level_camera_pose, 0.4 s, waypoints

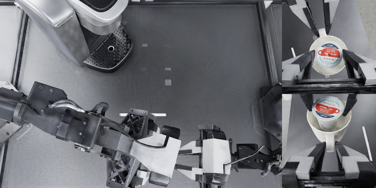R 73 601 26, -81 58 5, 6 1 100, 16. L 21 559 26, 48 87 -14, -29 0 -96, 49. Camera 794, 0 96 29, 100 0 0
R518650256419558505506501600016 L505640257548587486471500404049

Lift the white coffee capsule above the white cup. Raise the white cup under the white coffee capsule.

R518650256419558505506501600000 L505644257545588487471500404060
